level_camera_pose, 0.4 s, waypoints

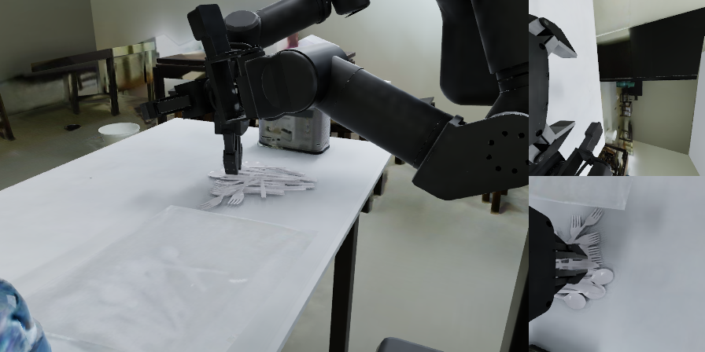R -66 351 939, 0 100 0, 18 0 98, 21. L -172 191 802, -78 30 56, 58 -1 81, 107. Camera 392, 0 37 93, 100 0 0
R484588485500600500518500598021 L457548451422530556558499581107

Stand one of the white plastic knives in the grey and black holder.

R484592485500600500518500598020
